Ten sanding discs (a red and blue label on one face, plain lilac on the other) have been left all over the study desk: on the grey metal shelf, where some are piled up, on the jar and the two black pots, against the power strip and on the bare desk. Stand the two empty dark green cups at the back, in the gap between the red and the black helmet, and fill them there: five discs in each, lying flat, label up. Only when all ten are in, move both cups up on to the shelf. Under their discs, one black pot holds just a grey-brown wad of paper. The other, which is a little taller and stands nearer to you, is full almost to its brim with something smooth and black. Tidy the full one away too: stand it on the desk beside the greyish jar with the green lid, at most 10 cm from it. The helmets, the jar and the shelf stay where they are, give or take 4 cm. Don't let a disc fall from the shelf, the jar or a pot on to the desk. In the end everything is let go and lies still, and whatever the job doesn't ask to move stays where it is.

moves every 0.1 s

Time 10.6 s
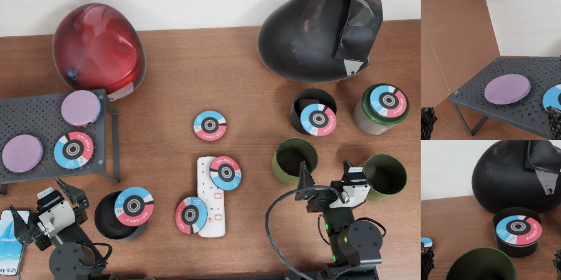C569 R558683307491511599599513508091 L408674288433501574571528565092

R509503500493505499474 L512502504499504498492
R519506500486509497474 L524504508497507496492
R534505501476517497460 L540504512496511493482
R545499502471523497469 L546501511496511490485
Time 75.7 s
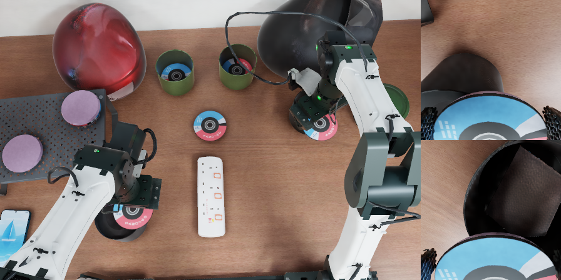C569 R562706343500600499583501555087 L452704290499600496600501495087

R494477503502501501490 L503471511505500499490
R481476513508505504490 L512473524511500498490
R468476522513509507490 L519476536516500498490
R449473532520514511490 L527479552522499498490
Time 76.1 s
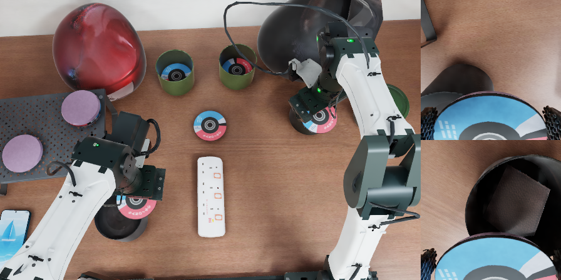C569 R559701348498600507586498551087 L457697297502600507600499493087

R432468539525517515490 L531481566526497498490
R425466541529520517490 L525485573525497499490
R425468538531523518490 L518489575523497501490
R431477531529523517490 L508492579522498502490
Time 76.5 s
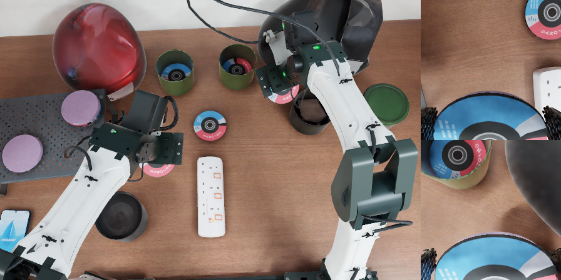C569 R535692367487588545593496536087 L467692322506593536600497493087

R438486527527523515490 L503492581521499502490
R456492518521521511490 L499493581520501502490
R471494512516518507490 L496493582520502502490
R489497503508513504490 L494493580519503502490
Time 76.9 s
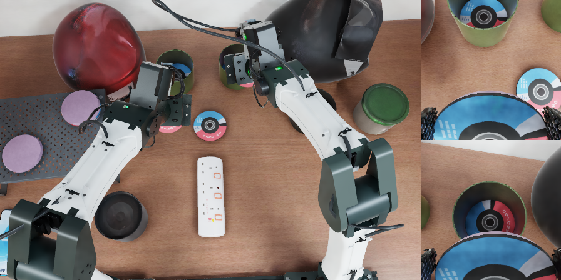C569 R519689376486572568598500521087 L470691349508582557600496492087

R497500499503509502490 L494494576518503503490
R501504495500506501490 L494495560514503503490
R499504495500504500490 L494496546511503503490
R497504495 L493495528507502502490
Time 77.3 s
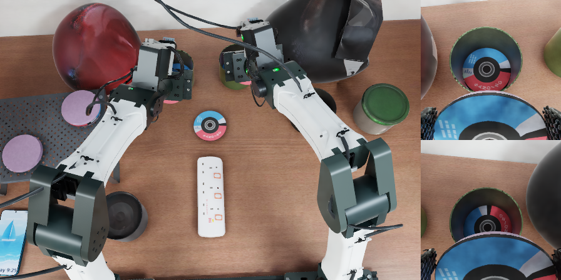C569 R520689376489571570599500515087 L470692366509574567599498489087

R496504495 L494494518505501502490
R496502495 L494494512503501501490
R497500497 L494494512503501501490
R499497499 L494495511503501501490
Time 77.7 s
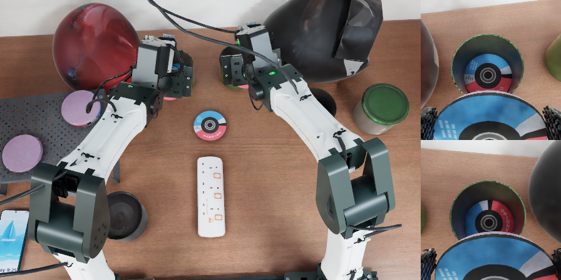C569 R519691375490572569599500514087 L470691367509573568599499488087

R499496500 L494496510503500501490
R499496500 L495497507
R499496500 L498498504
R500496500 L499498503
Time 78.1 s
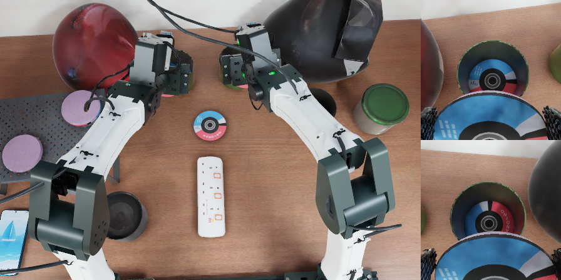C569 R519690375490571569599500514087 L469690370508571569599500488087

R500496500 L500499502
R500496500
R500496500
R500497500
R500497500
R500497500
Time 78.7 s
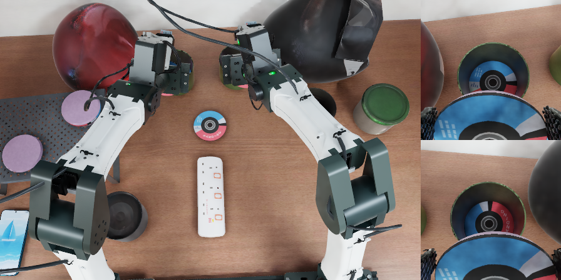C569 R519690375490571569599500514087 L469690370508571570599500488087

R500497500
hold
hold
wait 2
R499501510 L502500510
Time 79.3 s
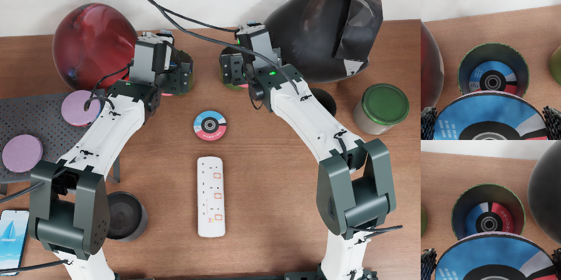C569 R519689375490571570599500514087 L469690371508571570599500488087

R499501520 L503500520
R496501531 L505501528
R494509538 L505502529
R495520537497500500490 L505503530500500500490
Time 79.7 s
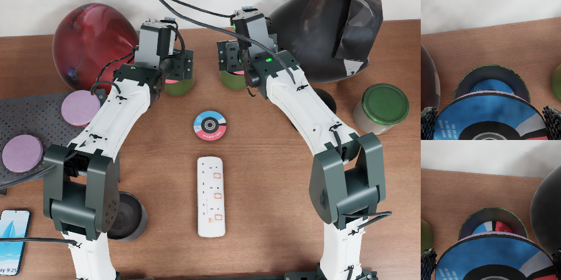C569 R515685383489569572599501515087 L471690381508570571599500488087

R496523537496500500490 L505502531
R500528531497500500490 L503511523
R501533525 L502520515
R503539515 L501527504
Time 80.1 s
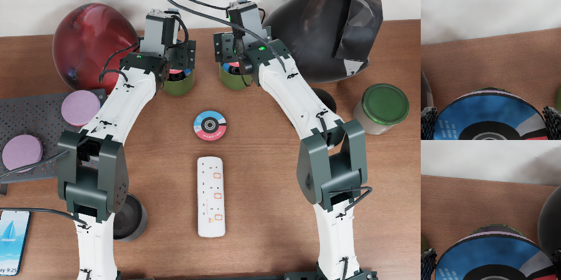C569 R513689391489569571599501515087 L472694389508570571599500489087

R504540509 L501526499
R505539504497500499490 L500524494
R507541499494500498490 L499525491497501501490
R507540498494500498490 L499525489496501501490
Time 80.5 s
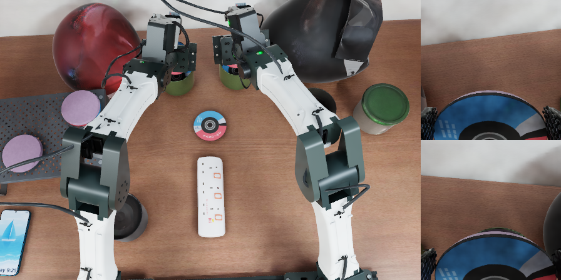C569 R513693392488568573599501515087 L472698390509568573599499489087

R506537498495500499490 L500524489496501501490
R505538498495500499490 L500523489496501501490
R504536497495500499490 L501522489496501501490
R503533498495500499490 L502521489496501501490
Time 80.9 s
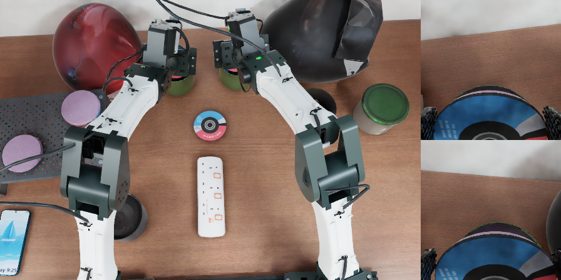C569 R513697391488568572599501515087 L472701389509568573599499489087

R503533497495500499490 L502522489496502501490
R503531498496500499490 L502520489497502501490
R504529498495500499490 L502518490496502501490
R505527498495500499490 L502516490496501501490
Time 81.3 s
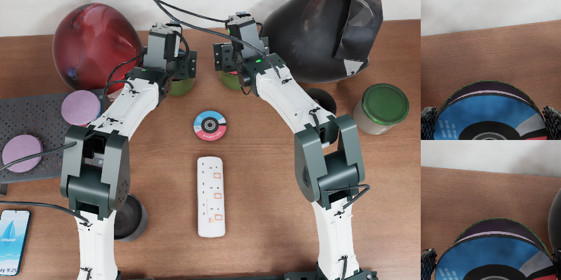C569 R513699391488568572599501515087 L472703388509568573599499489087

R504525499496500499490 L502513491496501501490
R504525499496500499490 L502513491496501501490
R504523500496500499490 L502513491496501501490
R504523500495500499490 L502511492497501501490
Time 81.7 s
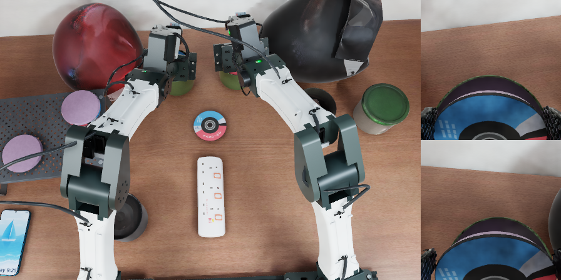C569 R513699390488568572599501515087 L472704387509569572599499489087

R502523499496500499490 L503507494
R502519499496500499490 L502503497
R501511499
R501503500
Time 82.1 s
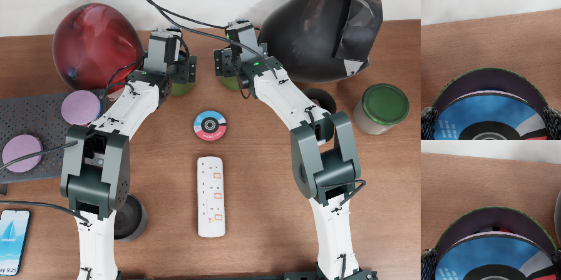C569 R514705390490571569599500515087 L471706386509570571599499488087

R501498501
R501498501
R501498501
R501497501
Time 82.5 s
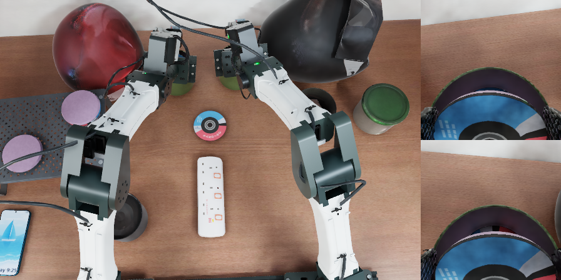C569 R514706390489572569599500515087 L471706386509570571599499488087

R500497501
R500497502
R500497502
R500497502
R500497502
R500497502
R500497502
R500498501
hold
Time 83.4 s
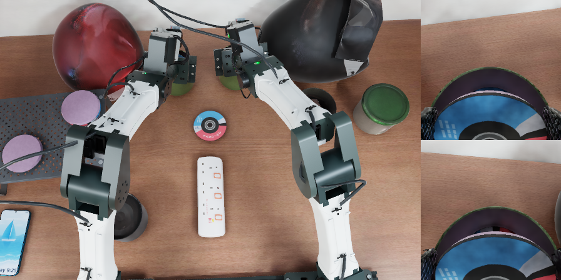C569 R514705390489571569599501515087 L471706386509570571599499488087

hold
hold
R500499500501500500514 L500499500500500500514
R500499500501500500505 L500499500500500500505
hold
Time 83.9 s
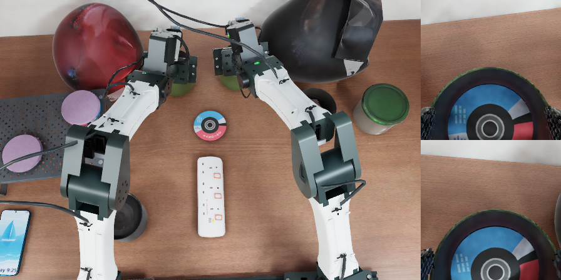C569 R514705390489571570599501515091 L471706386509570571599499488091

hold
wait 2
R501502499
R501502498
R501502498
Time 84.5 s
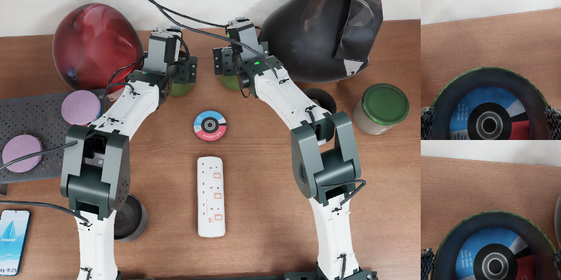C569 R514705391489571570599501515091 L471706386509570571599499488091

R501502498
hold
hold
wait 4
L500490500
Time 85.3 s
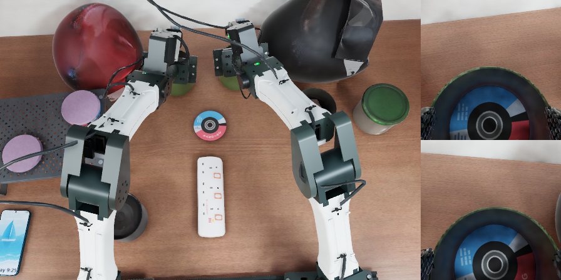C569 R514705390489571569599501515091 L471706386509570570599500488091

L501482500
L500471497
L499462495
L499459491501504500500
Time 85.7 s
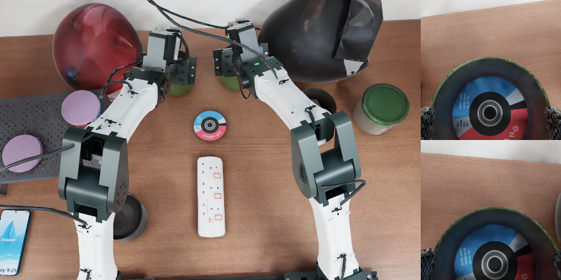C569 R514705390489571569599501515091 L471704383508574566599500488091

L499460488499508500500
L504466475490520503500
L508471464482531505500
L509471461481540508500
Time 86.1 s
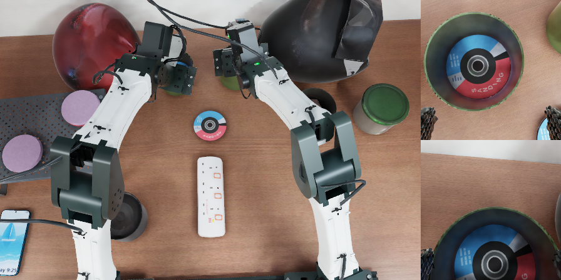C569 R514705390489571570599501515091 L472699369515589544594500467091

L511470463483545509500
L505481466484548513500
L498497468484550516500
R500489499 L487508471485552520500
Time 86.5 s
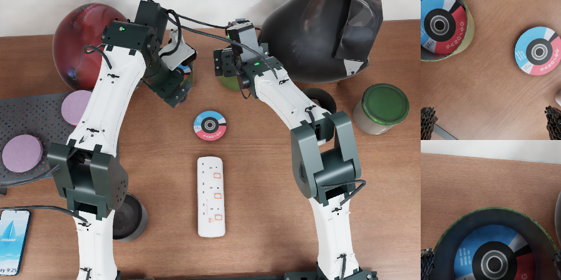C569 R514706390489571569599500515091 L471689353516598512570497429091

R500480499 L479509474488553521500
R500468497 L464505479493554524500
R498456497504500502500 L453502481496554526500
R491456493503497502500 L439495482497550529500
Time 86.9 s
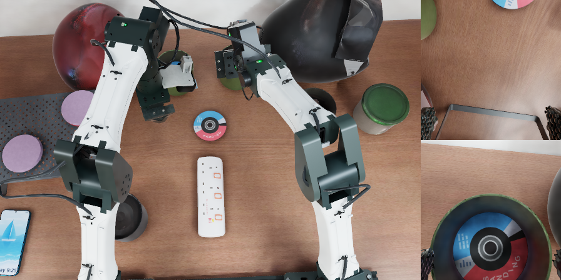C569 R516702386491575566599499515091 L462691344497600496525497403091

R485463489501495502500 L428482480498546530500
R470475474495487500500 L419464492502531527500
R453482459490480500500 L414457499503518525500
R440488447485468498500 L422465503502508521500
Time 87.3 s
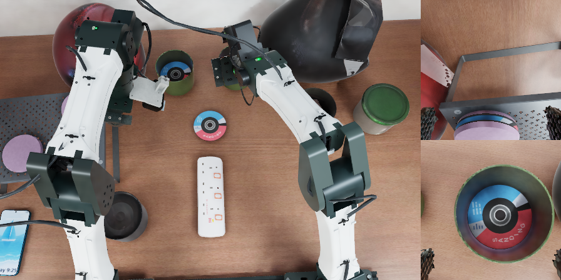C569 R512700374489583554597497525091 L440683341474596501496500400091

R437490443482460497500 L432472505501503518500
R449500449481453493500 L453485505502501513500
R459511457482449491500 L469499504501501510500
R468534463482446486500 L482505501499501507500
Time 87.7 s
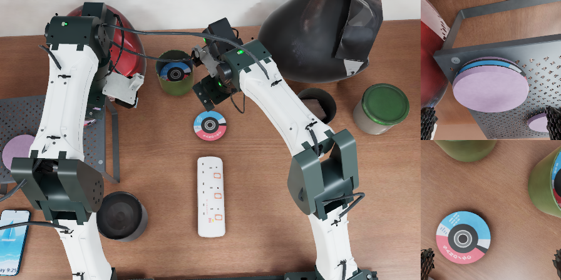C569 R501697356482595525577497564091 L427679342463593503494500400091

R474552463481444481500 L488503498499500505500
R477553474487455486500 L490499499500499504500
R480545486494467493500 L491499498500499503500
R487528494498481497500 L491499498500499503500
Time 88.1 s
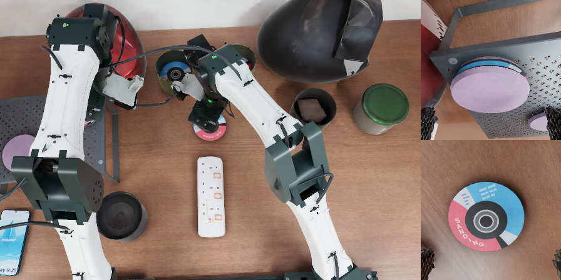C569 R496710348491599506544499590091 L426680342462593502493499400091

R492518497499490499500 L491499498
R494517495497494499500 L492498499
R494517494496496499500 L495497499
R494515495497497499500 L498498500
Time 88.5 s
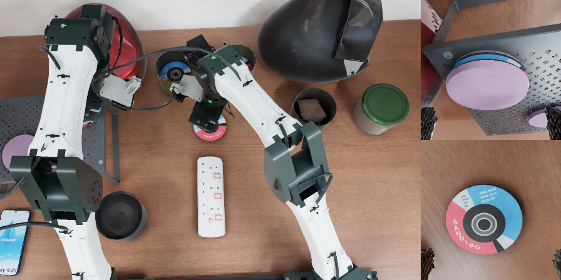C569 R496710349491599506539498592091 L424680342460592501494499400091

R494515495497498499500 L500498500
R494514495497499499500 L500498500
R495509497
R497504499
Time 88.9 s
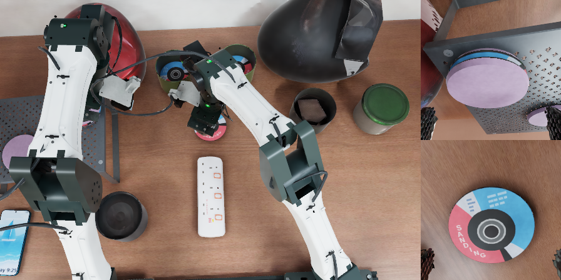C569 R495715347493600503538500593091 L424679342460592502494499400091

R498498501
R498496502
R498496502
R499497501
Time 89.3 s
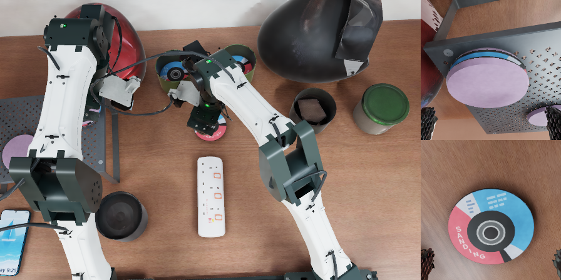C569 R495715347492600504537500593091 L424679342460592502494499400091

R500498500
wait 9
R488508504 L504509501
R478515508 L508516502
R472523509 L510521501
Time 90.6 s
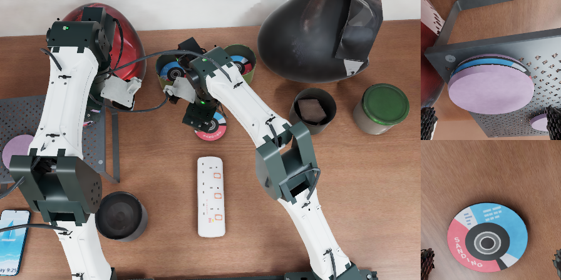C569 R490715350491599506538498593091 L424683342460592502494500400091

R481526503 L510515500
R491528501 L508515500
R498524502 L508518500
R499524503 L508519498
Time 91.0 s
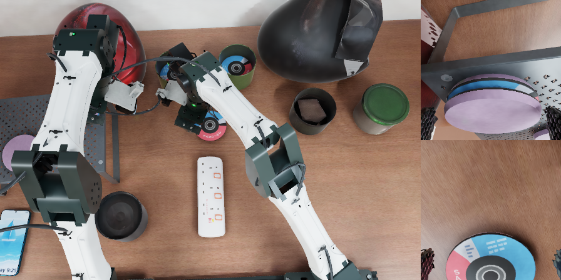C569 R486720351490599506538498593091 L424689343460592502494499400091

R502525498 L508513498
R507522495497500498500 L504505499
R510519494497500498500 L501501500
R513514494497500498500 L499500499
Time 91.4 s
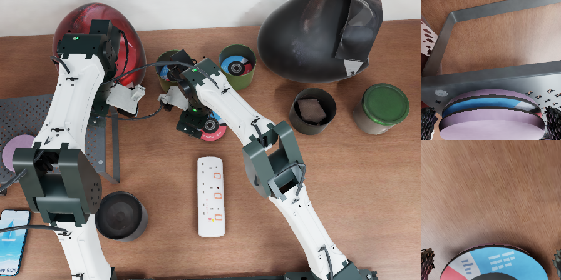C569 R487727349492600503538500593091 L424691343460592501494499400091

R512503498 L497500499
R511496501 L495500499
R512497499 L492500499
R511497501 L494500499
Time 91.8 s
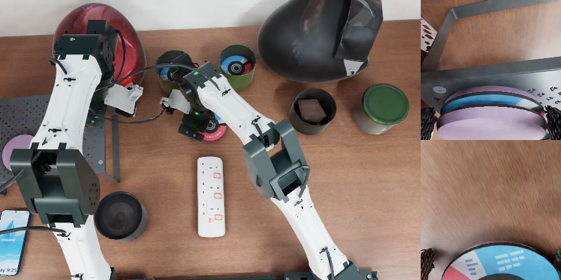C569 R488728348492600503538500593091 L423691343460592502494500400091

R510497502 L497500499
R509497503
R509497503
R509497503
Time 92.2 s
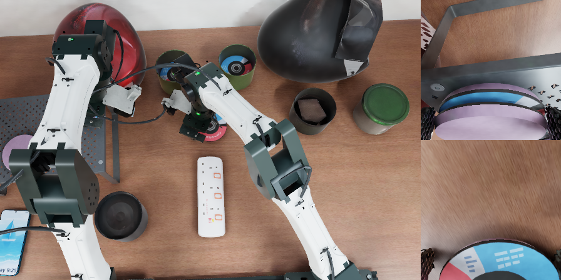C569 R489728348492600503538500593091 L422691343460592502494499400091

R507497503
R504496503
R501496502
R500496502
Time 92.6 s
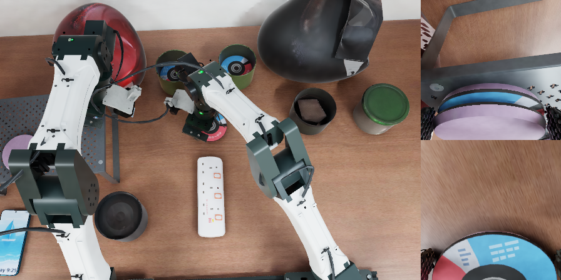C569 R491728348492600502537501593091 L422691343460592502494499400091

R500497502
R500497502
R500497502
hold
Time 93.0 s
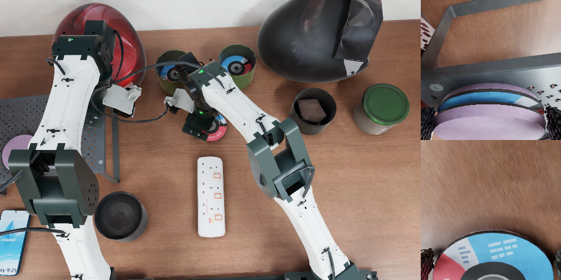C569 R491727348492600503537500593091 L422691343460592502494499400091

hold
hold
R501500499
R501500498
R502500498
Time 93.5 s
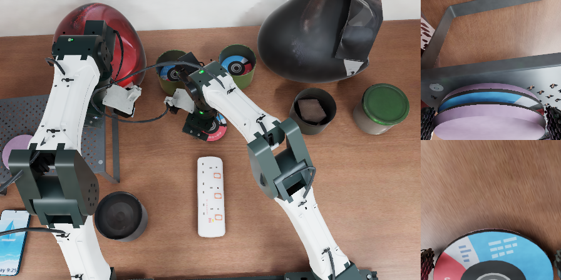C569 R491727348491600503537500593091 L422691343460592502494499400091

hold
hold
R500502499
hold
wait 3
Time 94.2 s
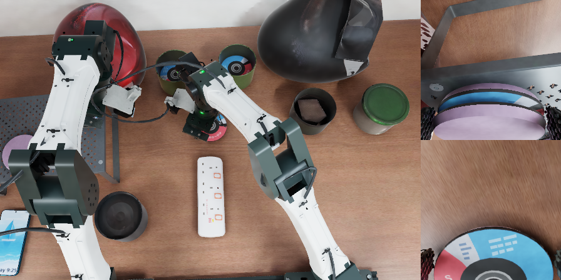C569 R491727348491600503537500593091 L422691343460592502494499400091

R500501499500500500481 L501500500500500500481
R500501500500500500481 L501500500500500500481
R500501500499500500485 L501500500500500500484
R500501500499500500486 L501500500500500500484
R500501500500500500486 L501500500500500500484
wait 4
R500494500 L500493500
R500486500 L500485500
